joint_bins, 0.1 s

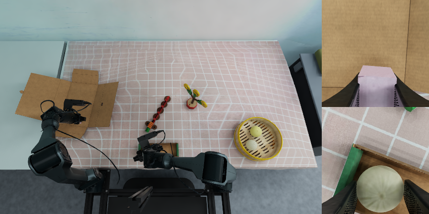R joints 76 107 -63 -21 42 70, 134 50 34, 27 12 -96, 39 -92 0, 52. L joints 28 96 -53 -14 41 44, 298 424 49, 21 -3 -98, -11 -99 1, 28. Camera 6 -21 1016, 35 0 -94, 0 -100 0

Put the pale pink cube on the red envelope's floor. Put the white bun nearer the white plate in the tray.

128 128 128 128 128 128 155 128 130 130 126 124 130 66
